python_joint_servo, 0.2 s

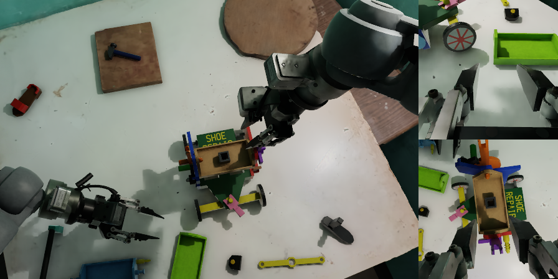R joints 46 64 -72 91 53 -41 -58, 433 85 247, -10 39 -92, 97 25 0, 38. L joints 15 -8 53 -90 -48 -33 67, 277 262 53, -10 -86 -50, -99 12 0, 43. Camera 183 140 922, 33 2 -94, 6 -100 0
right.servo_j([0.805, 1.121, -1.253, 1.593, 0.921, -0.723, -1.019])
right.gripper.move(0.038)
left.servo_j([0.255, -0.145, 0.933, -1.573, -0.832, -0.570, 1.168])
left.gripper.move(0.043)

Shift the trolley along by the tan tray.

right.servo_j([0.840, 1.194, -1.346, 1.582, 0.967, -0.716, -0.956])
left.gripper.move(0.044)
